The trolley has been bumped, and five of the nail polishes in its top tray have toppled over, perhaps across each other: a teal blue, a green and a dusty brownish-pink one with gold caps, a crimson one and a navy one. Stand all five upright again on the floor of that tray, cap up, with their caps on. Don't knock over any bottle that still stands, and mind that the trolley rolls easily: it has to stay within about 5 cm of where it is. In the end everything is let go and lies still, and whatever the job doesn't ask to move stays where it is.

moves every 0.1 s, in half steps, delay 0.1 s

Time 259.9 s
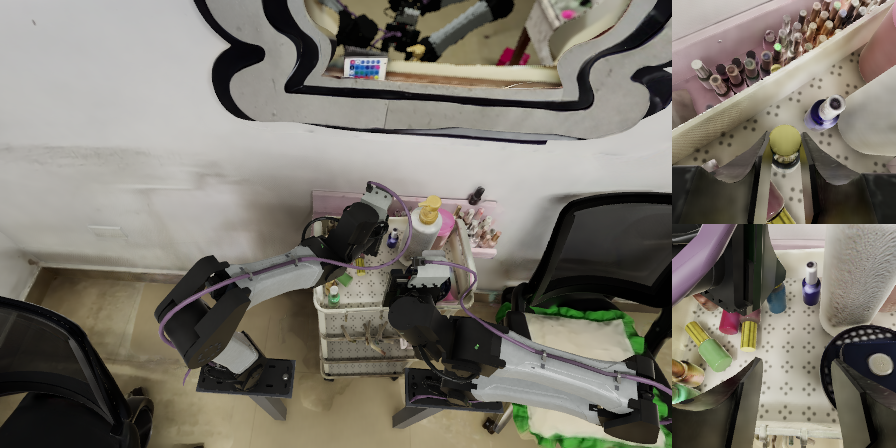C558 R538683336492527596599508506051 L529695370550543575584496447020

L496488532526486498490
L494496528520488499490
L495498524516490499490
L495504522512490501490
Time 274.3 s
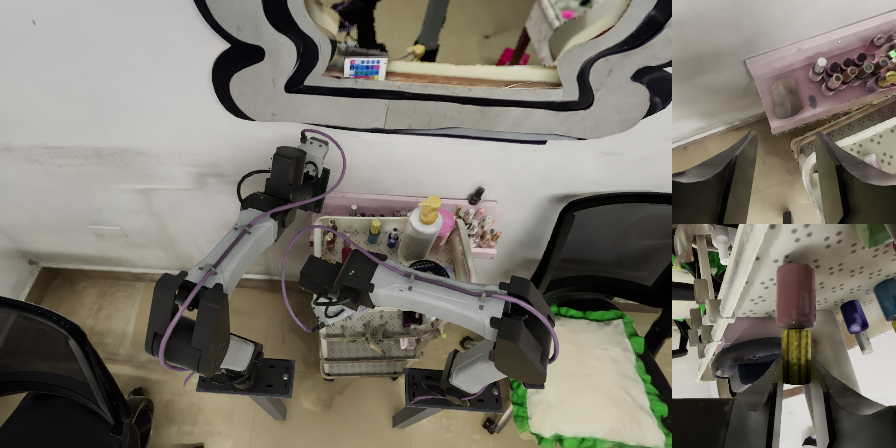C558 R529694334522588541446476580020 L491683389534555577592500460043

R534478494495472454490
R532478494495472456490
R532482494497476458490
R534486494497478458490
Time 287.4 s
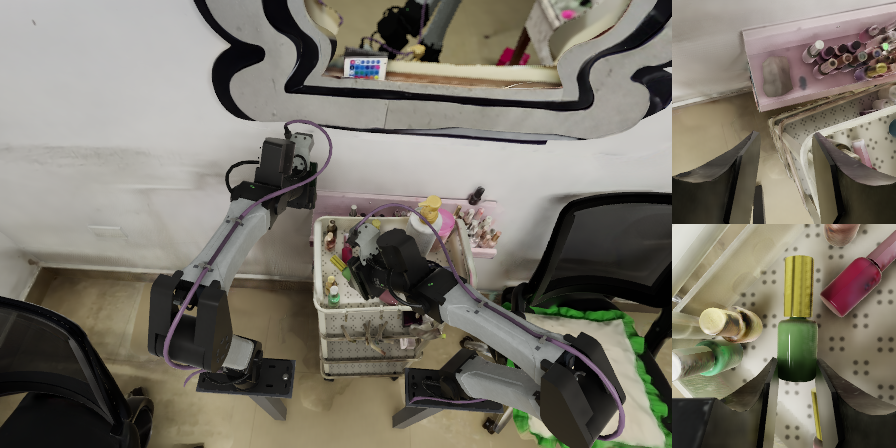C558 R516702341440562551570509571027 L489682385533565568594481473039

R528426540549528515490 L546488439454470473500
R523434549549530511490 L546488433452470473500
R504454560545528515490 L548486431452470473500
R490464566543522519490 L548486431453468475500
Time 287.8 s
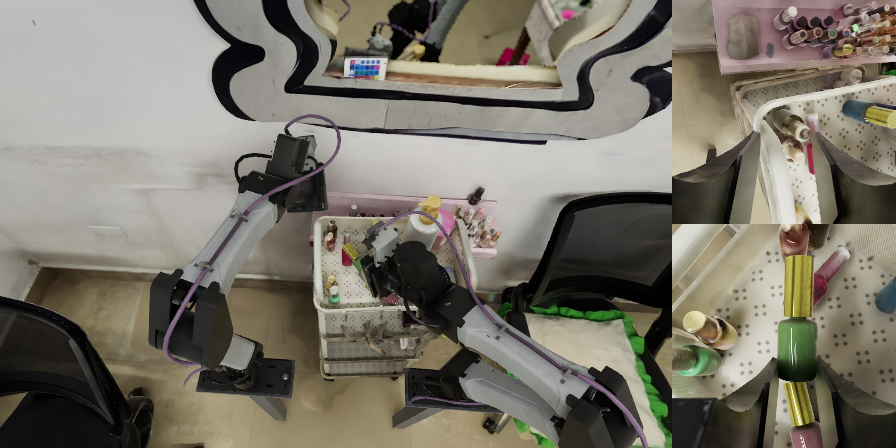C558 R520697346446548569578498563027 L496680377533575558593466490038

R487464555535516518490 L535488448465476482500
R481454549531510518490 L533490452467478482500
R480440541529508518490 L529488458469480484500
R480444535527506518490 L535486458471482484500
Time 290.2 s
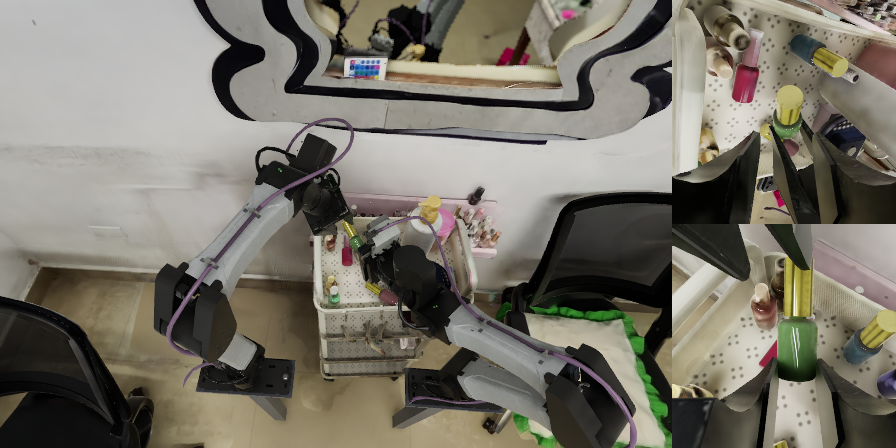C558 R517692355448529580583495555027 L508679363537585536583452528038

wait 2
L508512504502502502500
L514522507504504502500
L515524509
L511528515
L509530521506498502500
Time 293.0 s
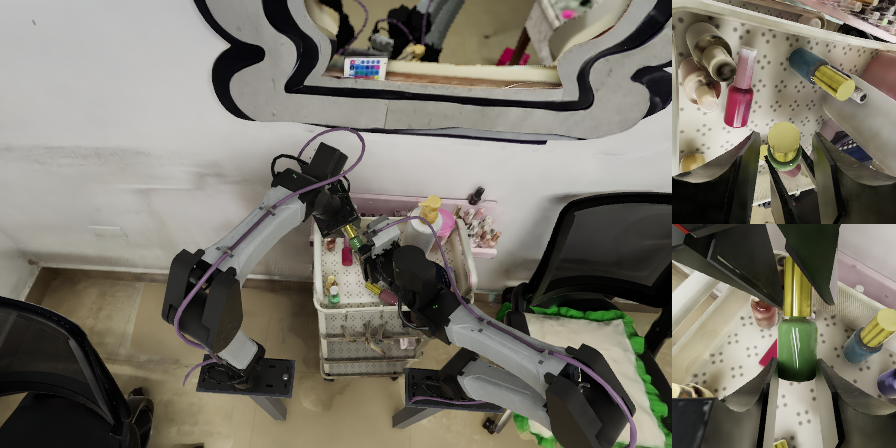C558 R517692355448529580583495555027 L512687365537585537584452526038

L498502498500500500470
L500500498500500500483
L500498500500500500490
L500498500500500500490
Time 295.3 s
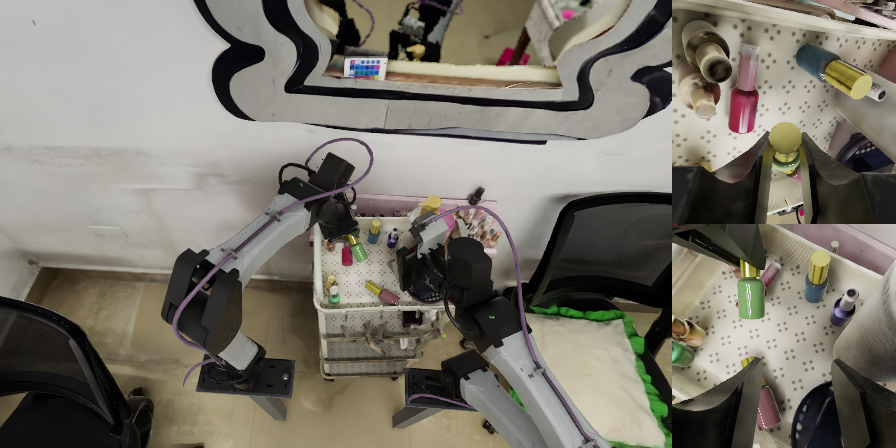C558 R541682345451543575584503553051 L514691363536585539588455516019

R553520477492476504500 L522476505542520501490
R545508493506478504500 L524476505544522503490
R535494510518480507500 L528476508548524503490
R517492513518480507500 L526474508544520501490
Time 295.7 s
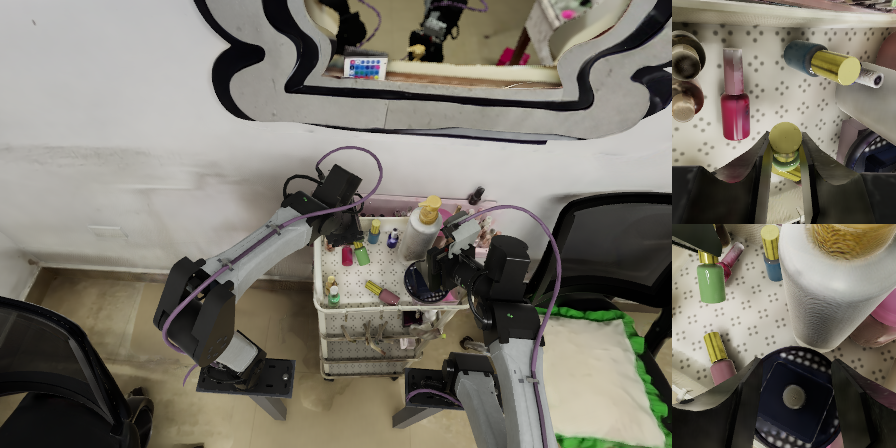C558 R554681346453541578586501551051 L517692361538580547590457500019

R513490521520482507500 L528472508546522501490
R515488525524486505500 L531468510552524501490
R519488523522490505500 L538468506556528503490
R519494515516490505500 L542468507558528503490
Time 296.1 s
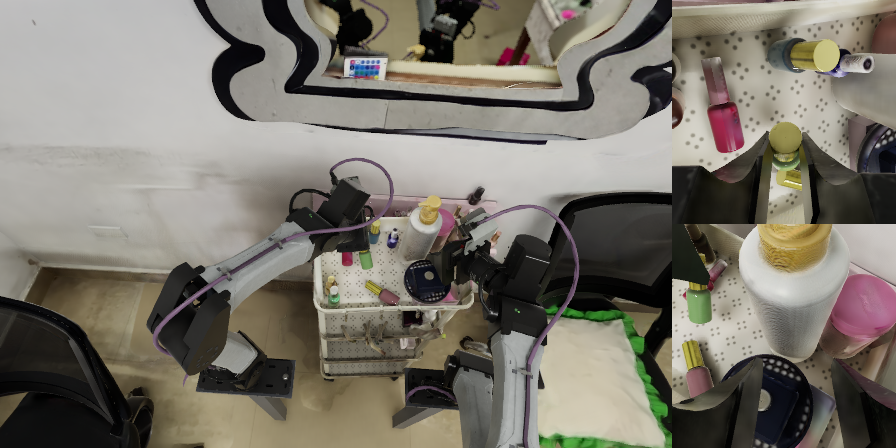C558 R560677350453532583586495551051 L521694359542573554591462481019

R506506506508488506500 L544462509560528502490
R494514502502488506500 L543460511560528500490
R486516497500486506500 L543458511560528500490
R486520497498488506500 L543454511560526498490
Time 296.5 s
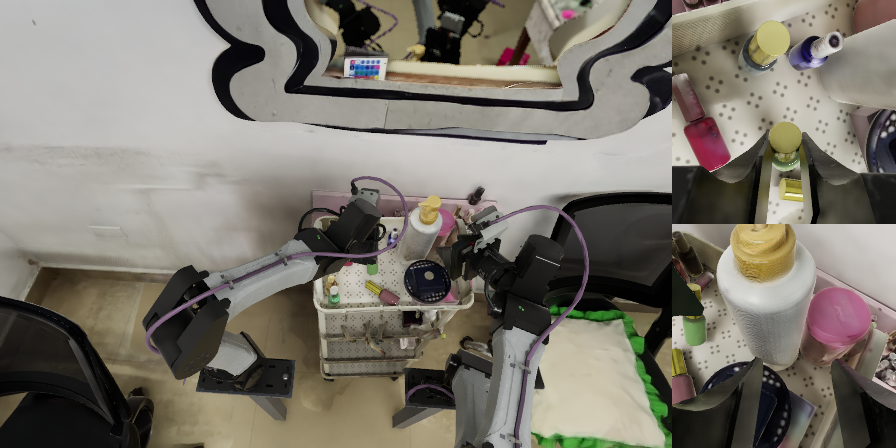C558 R562675351453528584586493551051 L527696357548564560587473460019

R488520497498490506500 L543454511558524495490
R490522497496490506500 L541452510556524495490
R492522498496492504500 L539452510553520493490
R496516498496496504500 L537452510551520493490
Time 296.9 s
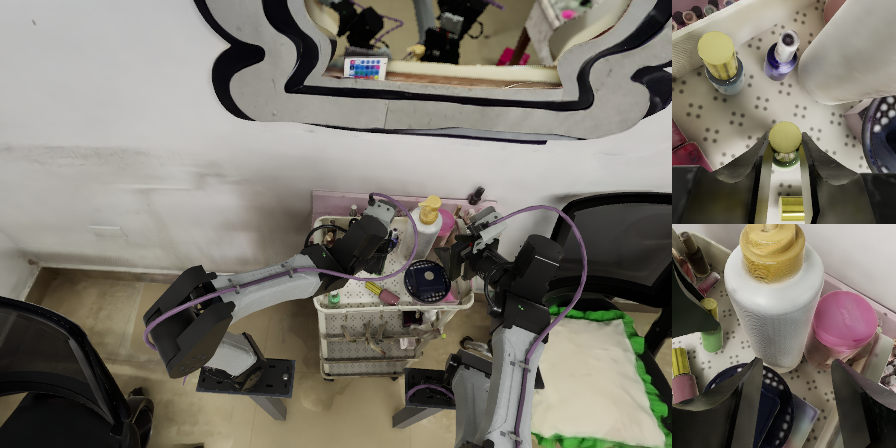C558 R561677351449528581584495554051 L532696355555553564581485443019

R496508498 L534460508544518495490
L532464508542516495490
L527472510536514494490
L524484507534512496490
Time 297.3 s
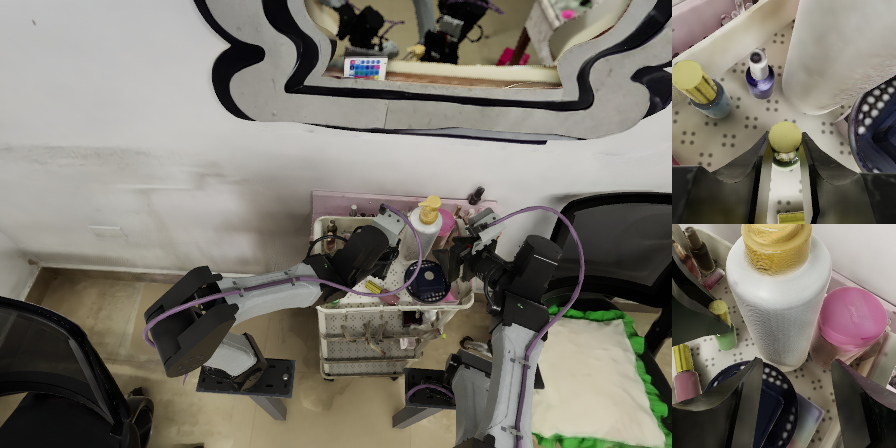C558 R561678351448528581583496555051 L536695355561544566575495434019

L517490509526508496490
L516492507520504493490
L512494507516502493490
L508498506512502495490
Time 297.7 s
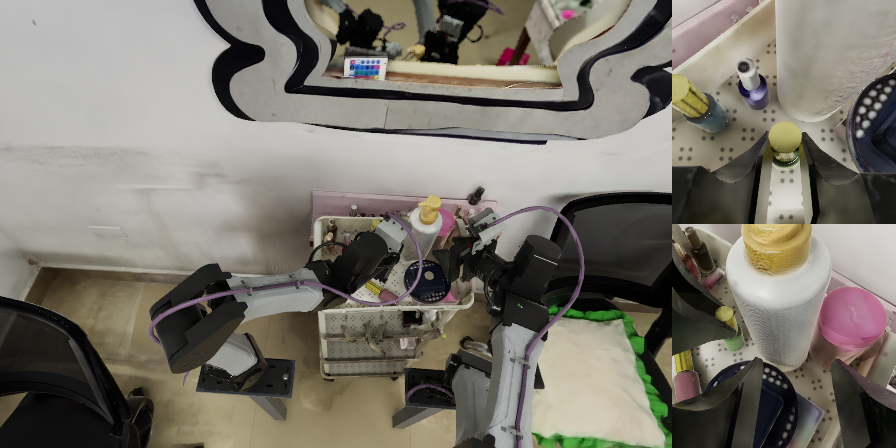C558 R561678351448528581583496555051 L538696355563539567573499431019

L506502504510502497490
L504506502508500496490
L502506502508500498490
L500506500506500500490
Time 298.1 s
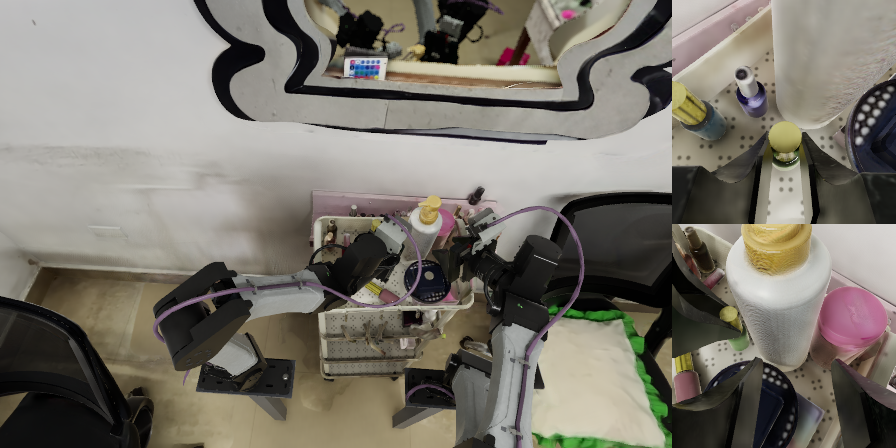C558 R561678351448528581583496555051 L539696356564535568573499431019

L498506498
L498508498
L498508498
L498508498
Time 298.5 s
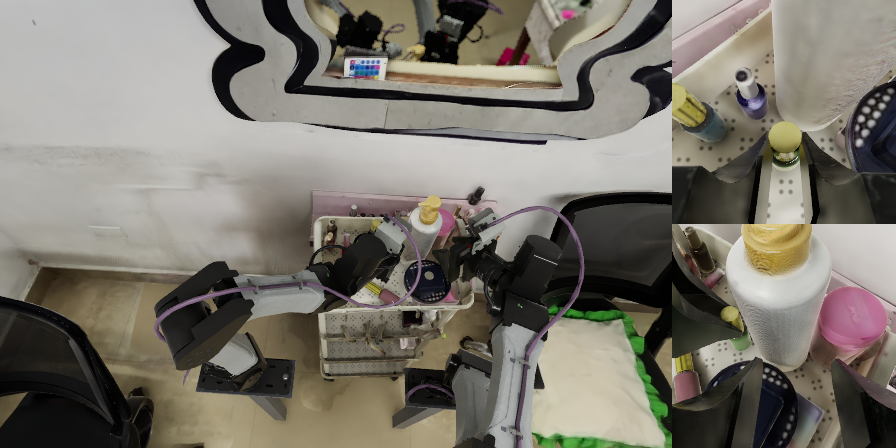C558 R561678351448528581583496555051 L539696356564535568573500431019

L498506498
L498506498
L496506500
L496506500
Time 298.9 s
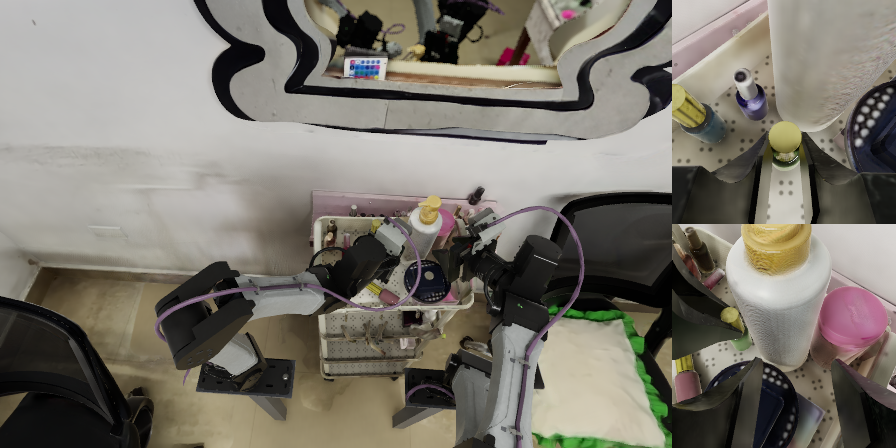C558 R561678351448528581583496555051 L539696356565533569573501431019

L496506500
L496506500
L496506500
L496506500
L498506500
L498506500
L498506500
L498506500
L498506500
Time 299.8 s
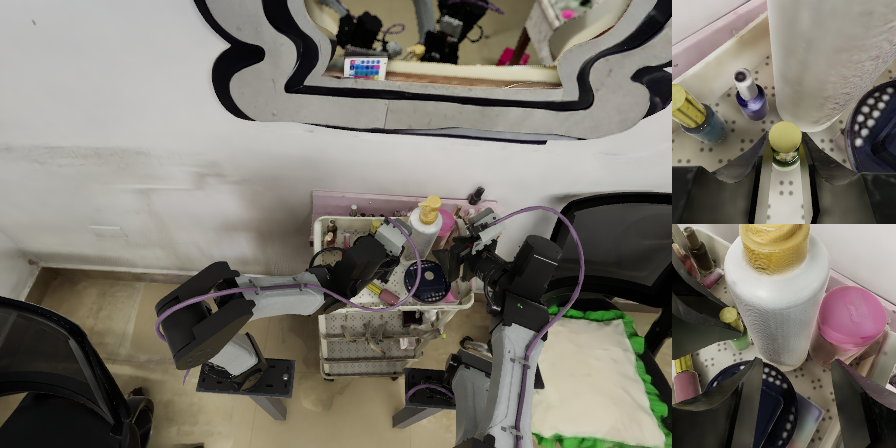C558 R561678351448528581584496555051 L539696356565533569572501431019

L498506500
L498506498
L498506498
L498506500
L498506500
L498506498
L498506498498500502524
L498506498498500502524
L498500500500500500518
L508474504504500492500
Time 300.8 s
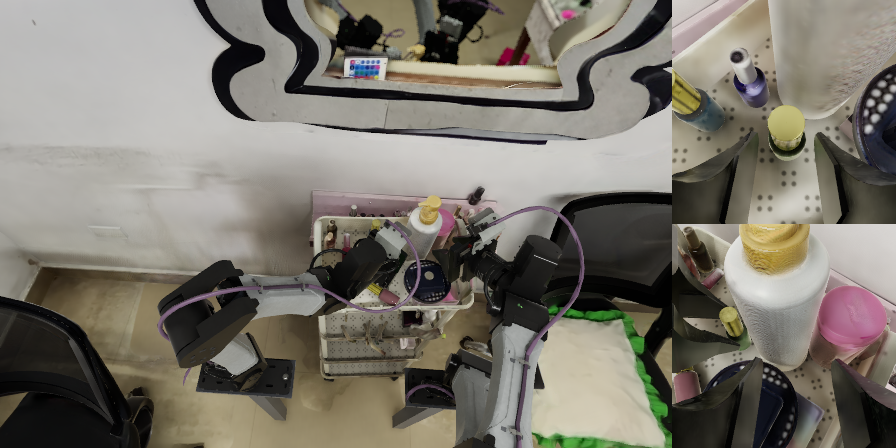C558 R561678351448528581584496555051 L537702355563540567572503431042

L512464507507500488500
L512464507507500488500
R510502495496506500500 L504456498507502488500
R523502489494510500500 L496446492507502488500
R543502481488520499500 L489440479504512492500
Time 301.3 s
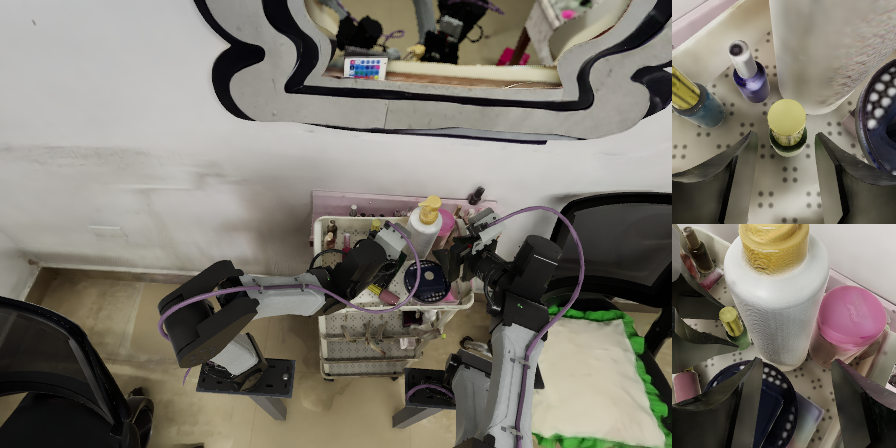C558 R562678351449529581584497554051 L537699355563537568572502431042

R560502472482528499500 L480450469500520498500
R564492466482528497500 L478474461496532506500
R564486464484526495500 L481494457493542512500
R552490467486518495500 L485512457491550517500
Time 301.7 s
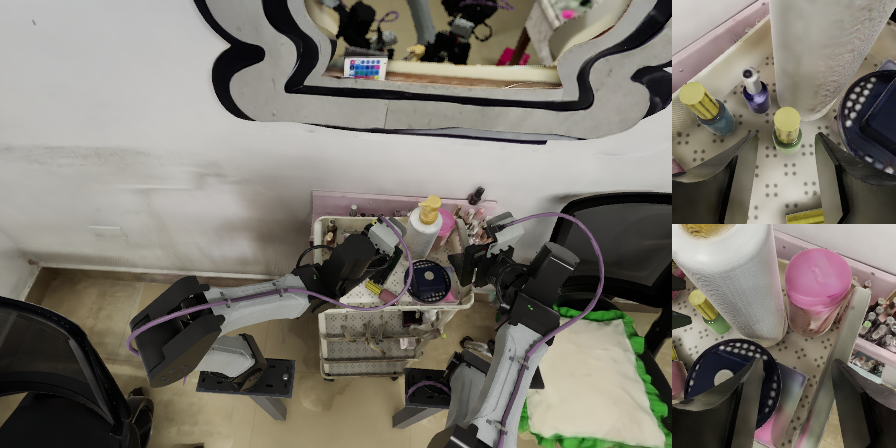C558 R573679347465536587593501537051 L534689352570533563566502425042

R536494470490508495500 L489518453489558517500
R513496479494498498500 L495518454489564517491
R499492488498494500500 L499508454491566513491
R488486493502490500500 L505496454491568510494
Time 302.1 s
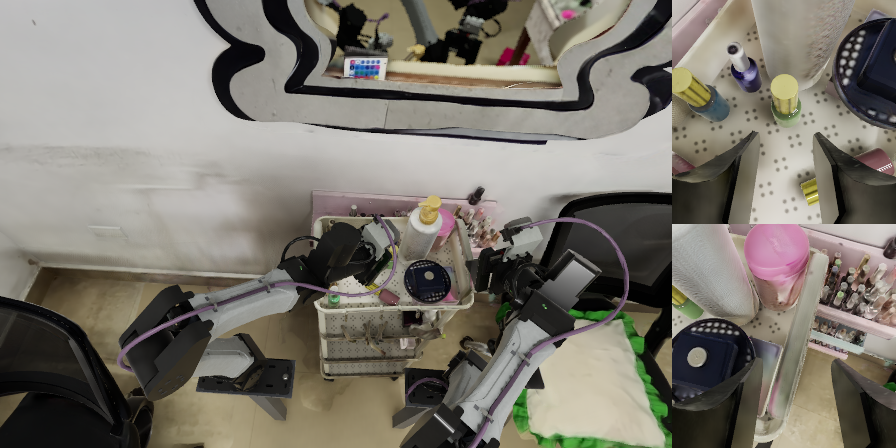C558 R580681344473542587596501530051 L530694349579543544547504412034

R488480497504490500500 L509492456492570508500
R490478497504492500500 L507498458490570507500
R490478499504492502500 L503510458487570509500
R492482500504494502500 L497516456485570511500
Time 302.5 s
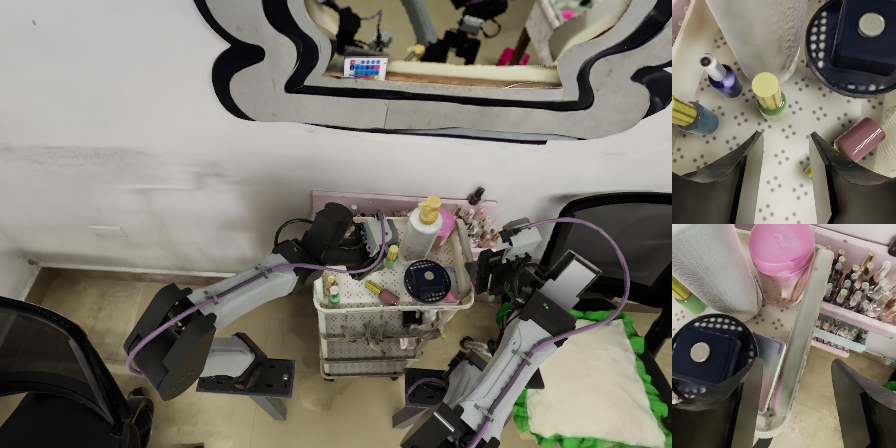C558 R579679343471541586595500532051 L530692348586547521522503402034

R494492500 L495514456485570511500
R496498498 L493510455485570509500
L489510453483568509500
L485512451481568509500
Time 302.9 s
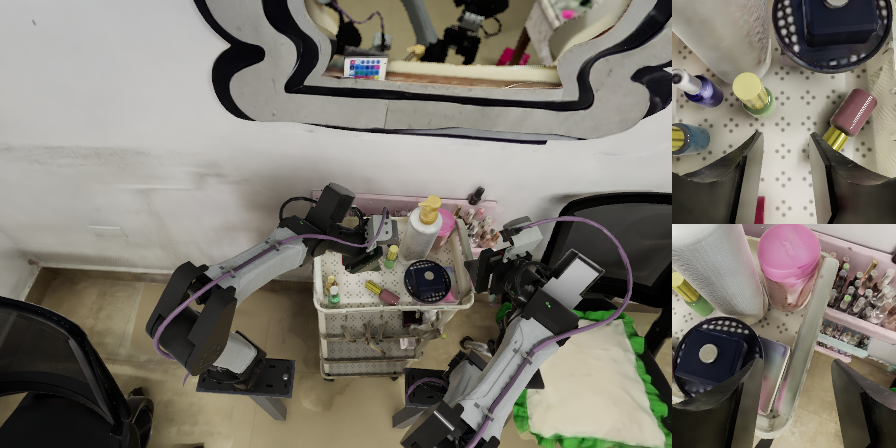C558 R578678343469540586594501534051 L529694347584554495493502400034

L481512449479566509500
L479512445477564509500
L477512443475562509500
L478508441475556509500
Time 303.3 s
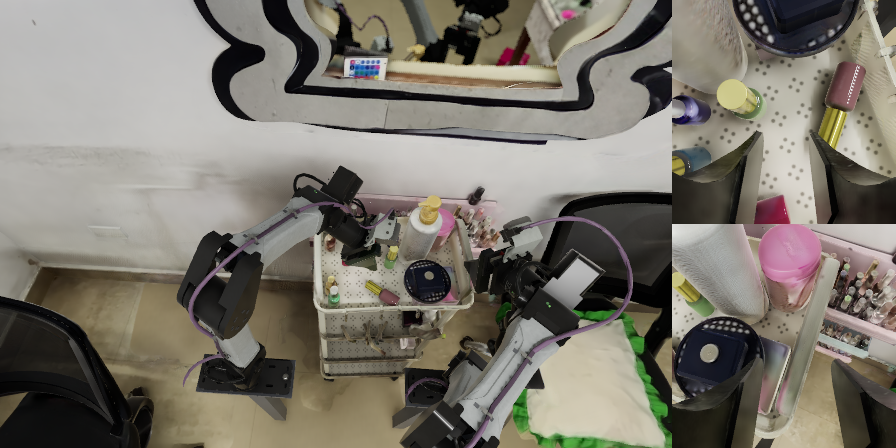C558 R578678343469540586594501534051 L529696347575559471464500407034

L478506441474550506500
L479504443474538504500
L483502445474530504500
L489496451476518503500
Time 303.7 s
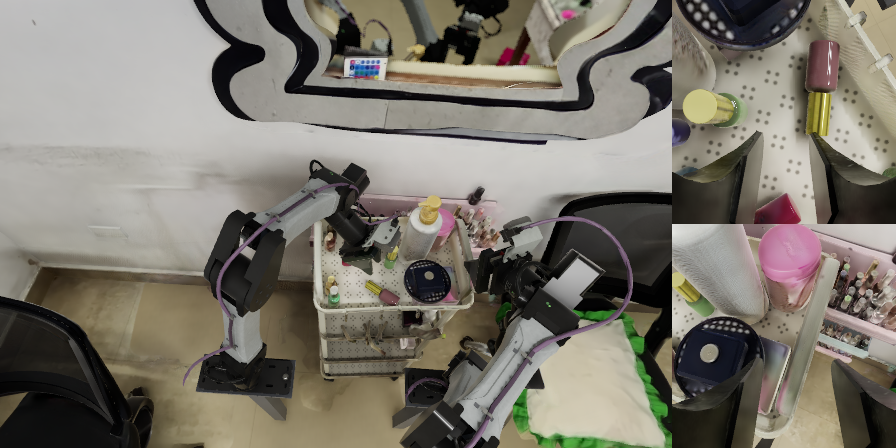C558 R578678343469540586594501534051 L527698345565561455445497416034

L492490459476510501500
L494490464478504501500
L496490468478502501500
L496490470478502501500
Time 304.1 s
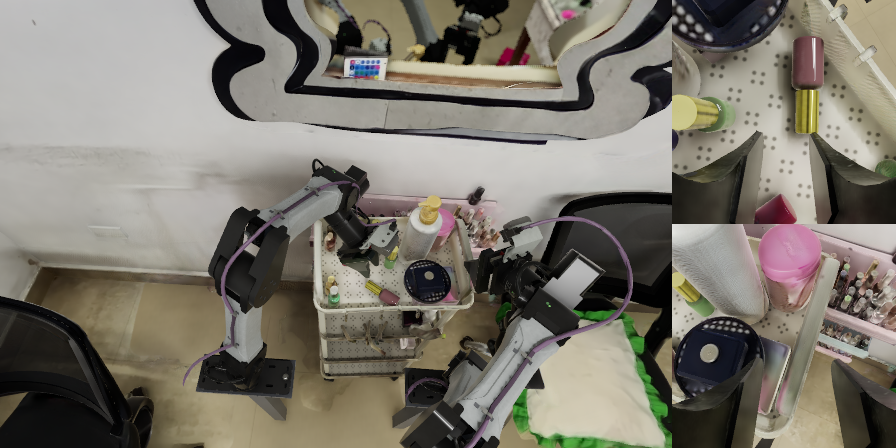C558 R578678343469540586594501534051 L526698343563561452442496419034

L498490472478500501500
L497492476482500503500
L495494482488500503500
L497496490492500502500
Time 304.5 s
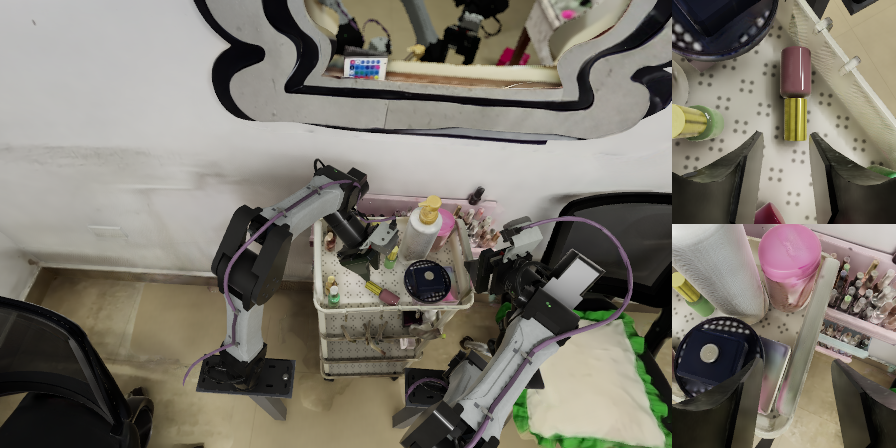C558 R578678343469540586594501534051 L526697341563557447442490419034

L498498494
hold
hold
hold
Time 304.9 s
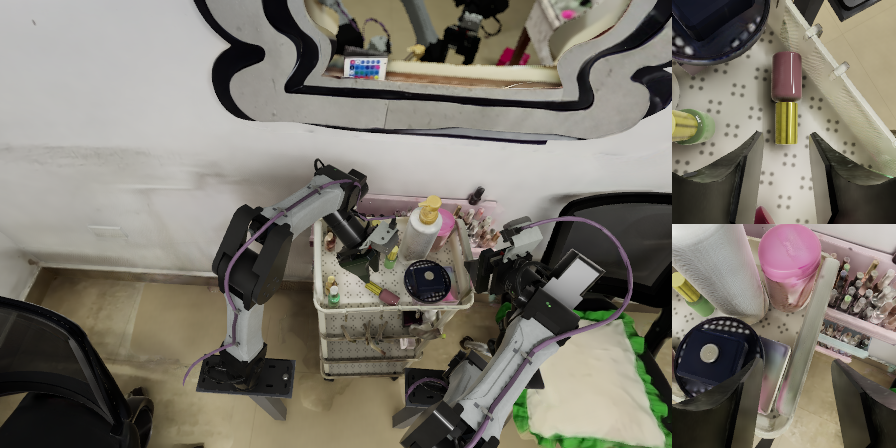C558 R578678343469540586594501534051 L526697340563556446442488420034

hold
L502516498
L506530492
L509542488
L511548487
L512542493
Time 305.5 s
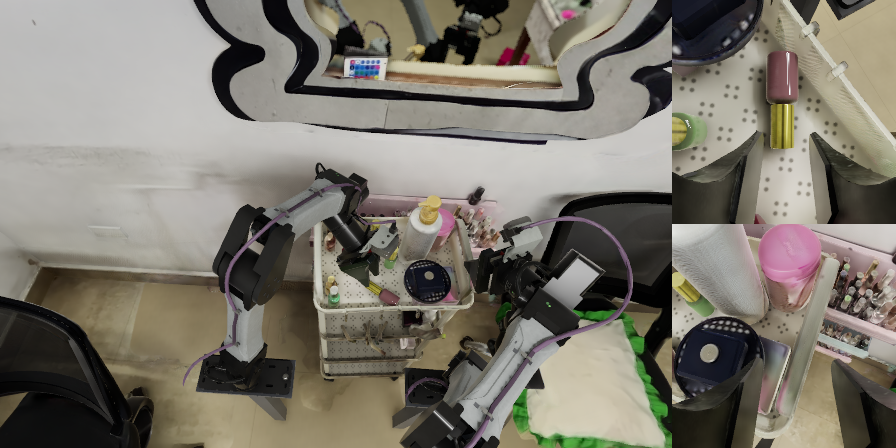C558 R578678343469540586594501534051 L526701337562556444441486421034

L512530501
L512524501
L512524501
L510528497
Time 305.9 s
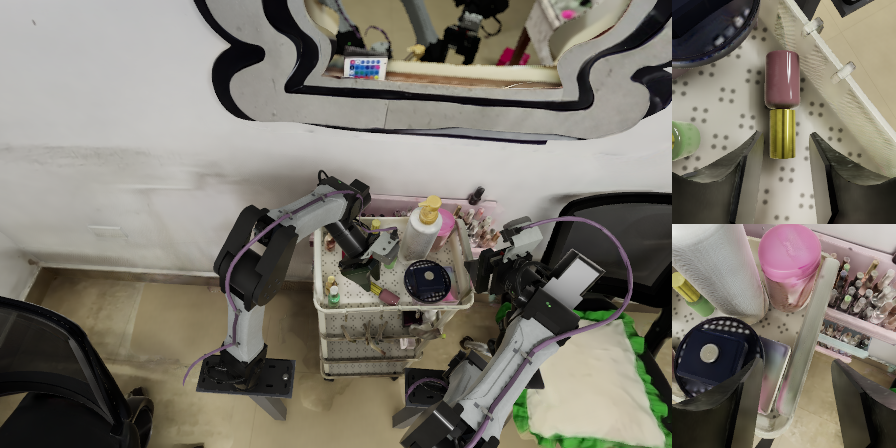C558 R578678343469540586594501534051 L527704337562556445441487420034

L510526497
L508526496
L508524496
L508520498
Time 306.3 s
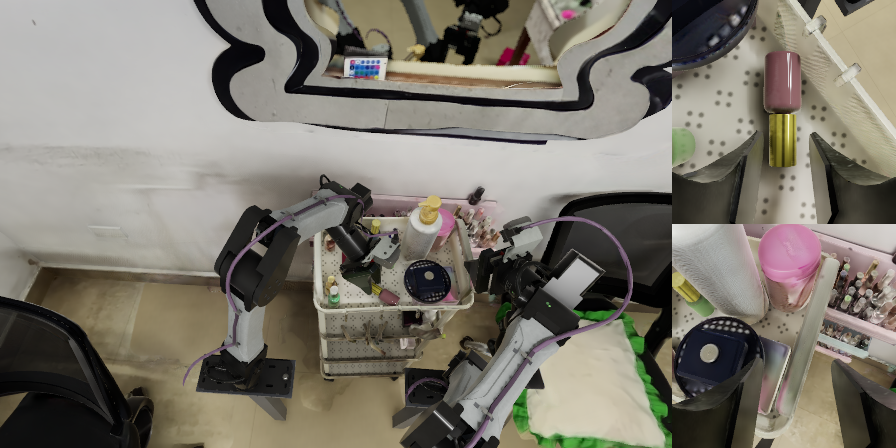C558 R578678343469540586594501534051 L528706336562556445441487420034

L508516500
L506514500
L504514500
L504514498
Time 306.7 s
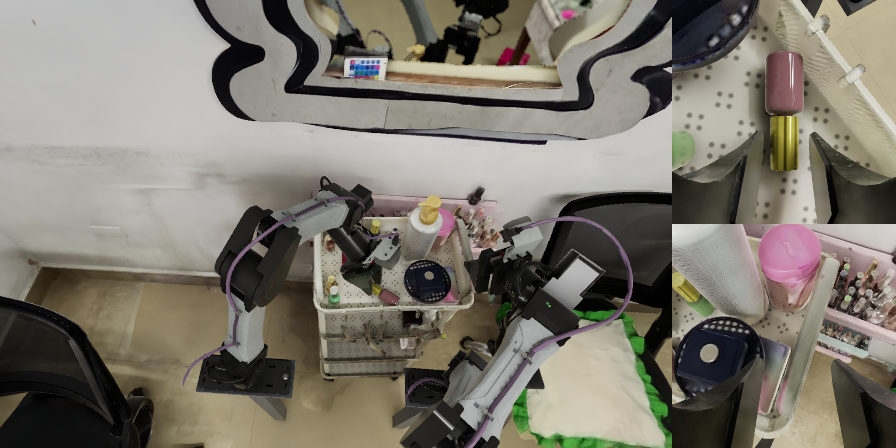C558 R578678343469540586594501534051 L528706336562556446441488420034

L504512498
L504510498
L504504502
hold
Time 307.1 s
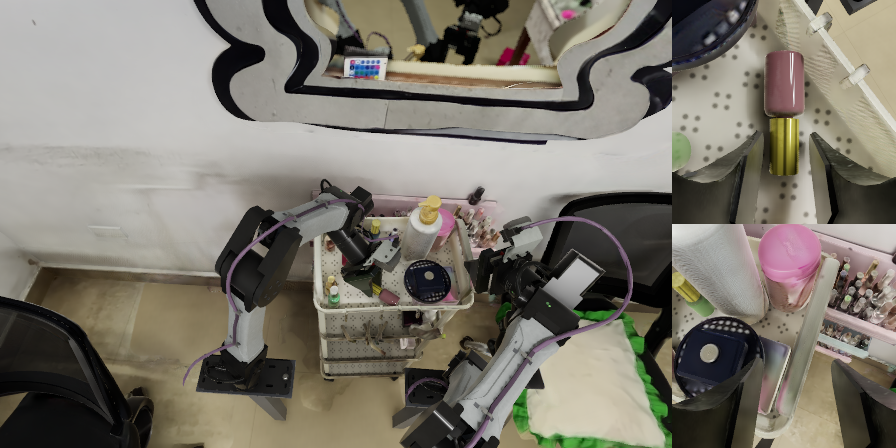C558 R578678343469540586594501534051 L528708336562556446442488420034

hold
hold
hold
hold
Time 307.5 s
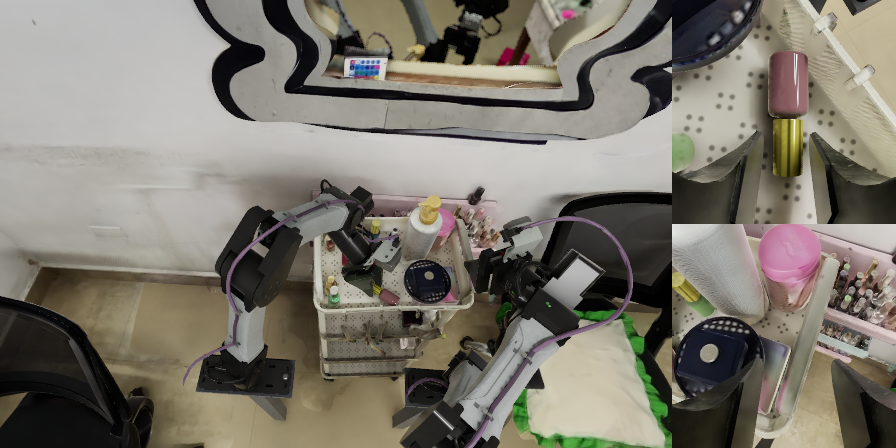C558 R578678343469540586594501534051 L529708336563556446442488420034

L498500498500502500475
L498500498500502500475
L498500498500502500486
L498500498500500500490
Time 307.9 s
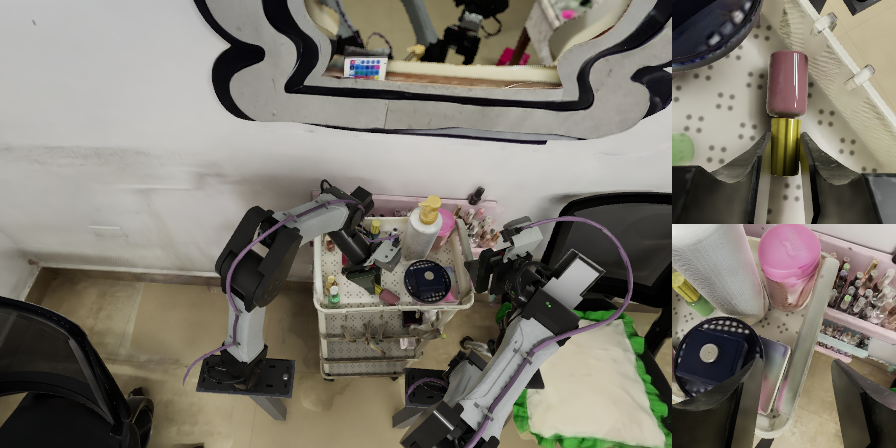C558 R578678343469540586594501534051 L529708336563556446442488420020

L498500498500500500490
L498500498500500500490
R500480502 L498488502504502502490
R500462502 L496476502506502504490
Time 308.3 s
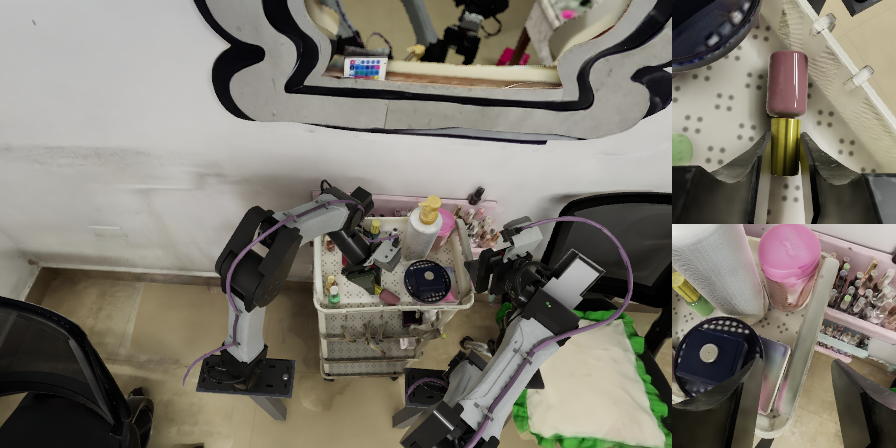C558 R578678343469540586594501533051 L529708336563556446442488420020

R500438500 L494464506514504507490
R494432494 L490452507521506511490
R489446489494500508500 L485442513533508514490
R485464487491500510500 L479436515541510516490
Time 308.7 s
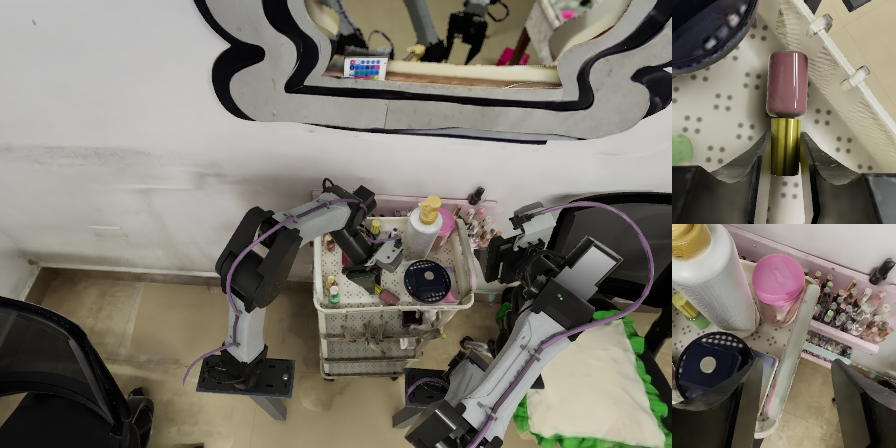C558 R580664345471537588594495533051 L528706336559561447440490421020

R483492485489500511500 L475436517547510521490
R485506487489498511500 L473440520549512523490
R487514489489498511500 L471446522550512527490
R489512489491498510500 L468450524552512529490
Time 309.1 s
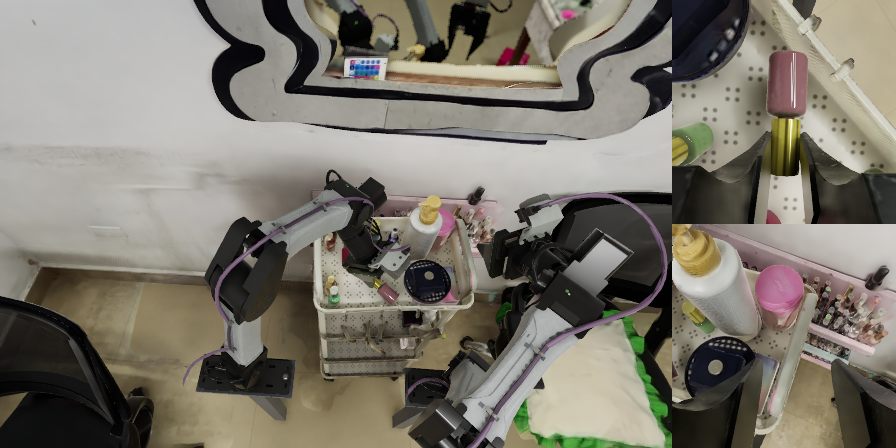C558 R580662344471538588594497533051 L527699337550575457435500424020

R488508491494500508500 L468454524554512531490
R488506491496500506500 L470454526554512529490
R488504493496498504500 L472456528554512529490
R490504493 L474456531556512529490
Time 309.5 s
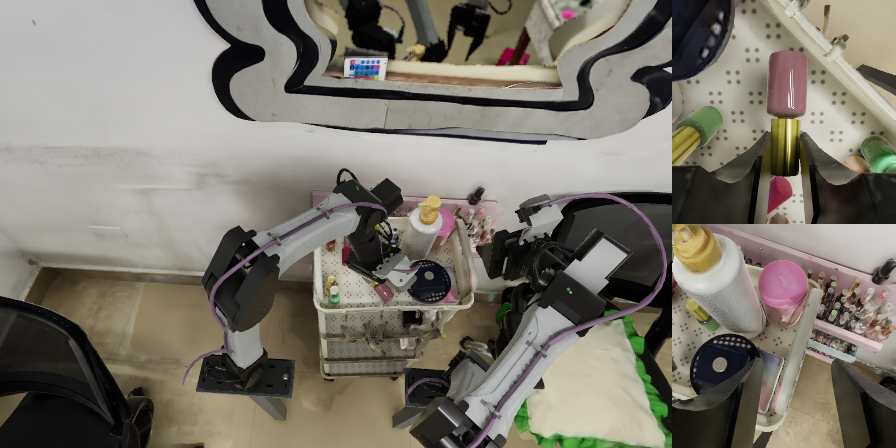C558 R579663344470540587594499533051 L525697338535589470428505431020

R492502496 L476458531556512529490
R496500498 L478456531556514529490
L480458533558512528490
L482458533558512528490
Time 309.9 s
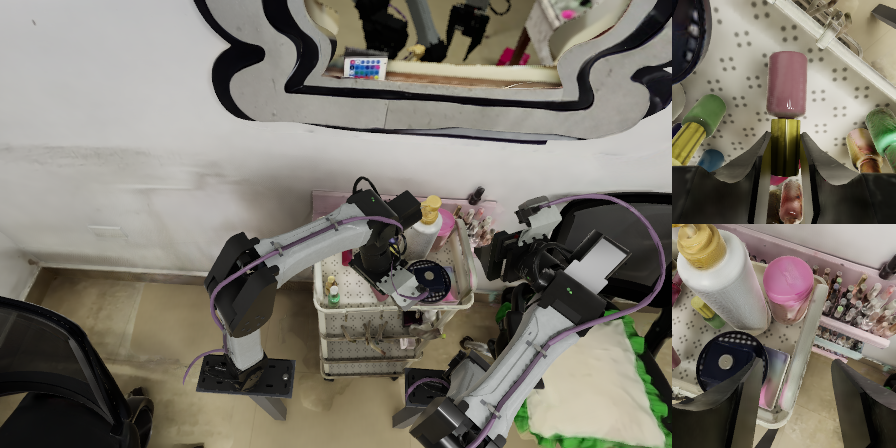C558 R578663343469541586594502533051 L524696338519597487420507441020

L484458531558512528490
L484460529558512528490
L484460525558512528490
L485464523560510528490
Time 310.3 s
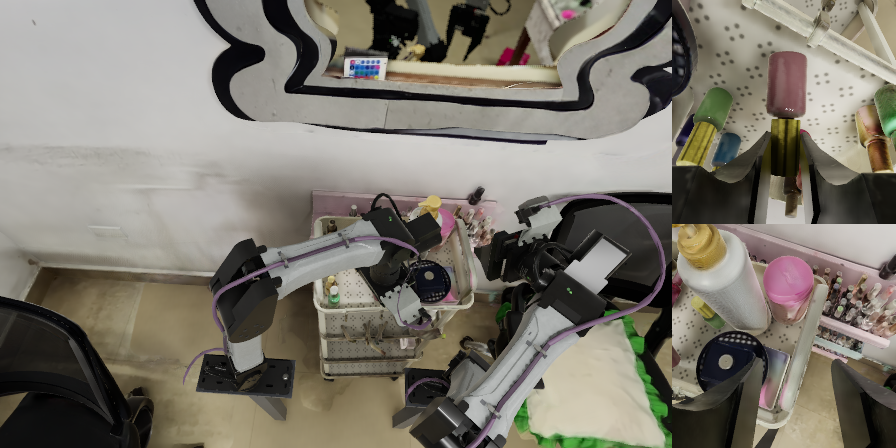C558 R578663343469541586594501533051 L525695337506600506412508453020

L481468517558508528490
L479474513558508530490
L479474509558506530490
L479474509554506527490
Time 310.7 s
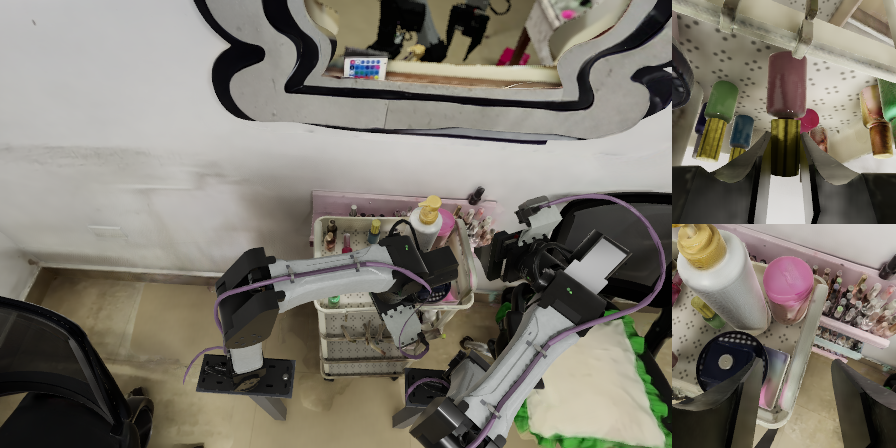C558 R578663343469541586594501533051 L526694334496596527407506464020

L479476513547502525490
L479480517541500522490
L481482517539500520490
L481482513537502518490
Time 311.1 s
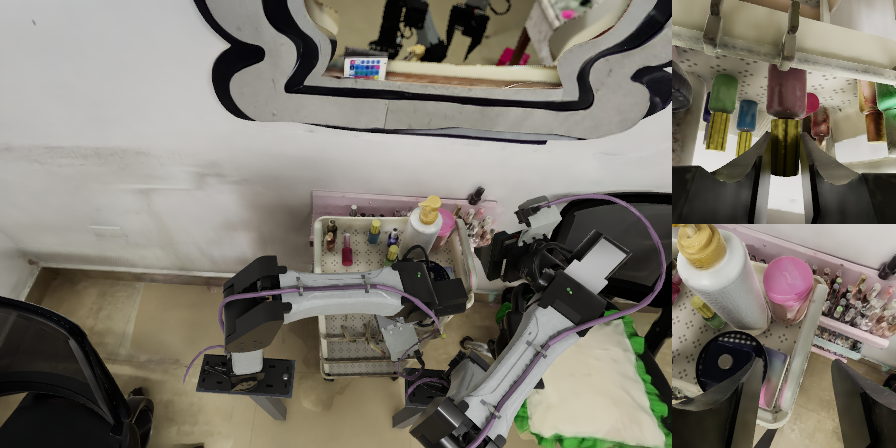C558 R578663343469541586594501533051 L525694332490591540405503469020

L481480513531500516490
L483482515529500514490
L485486515529500514490
L485486517527500514490
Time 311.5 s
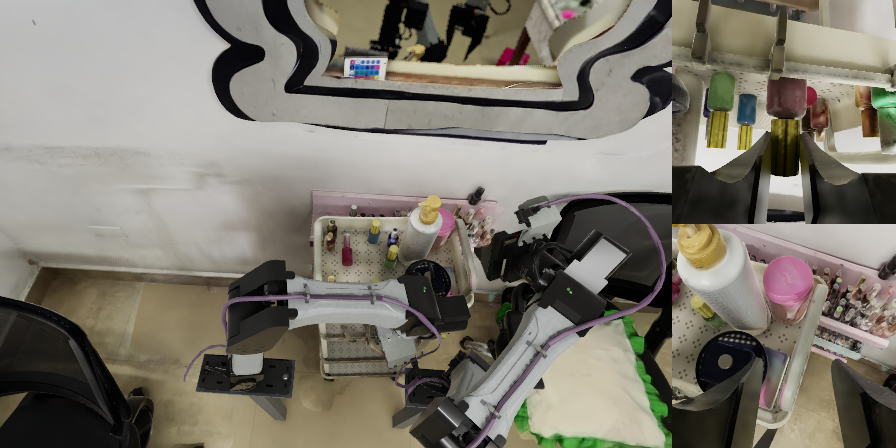C558 R578663343469541586594501533051 L525694330487588546404501471020

L487484519523500511490
L487478521521498509490
L487478521520498507490
L487478521520498507490
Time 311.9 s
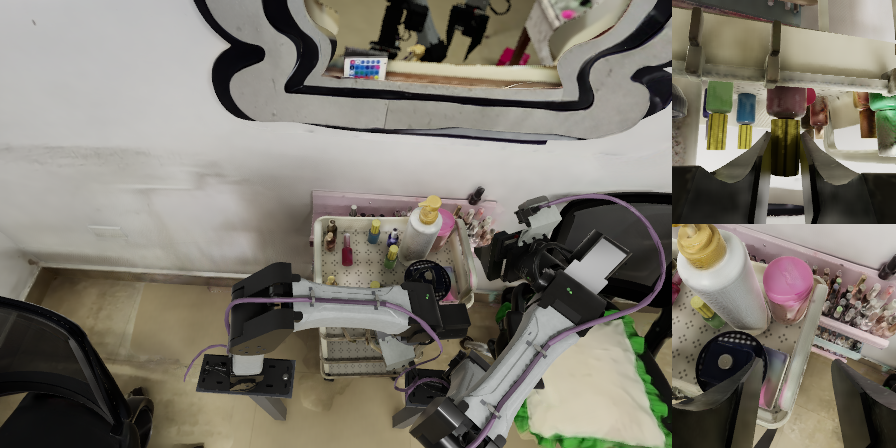C558 R578663343469541586594501533051 L525695330485586548404500471020

L489478521518500507490
L491480519516500507490
L493484516514500505490
L495488512510500503490
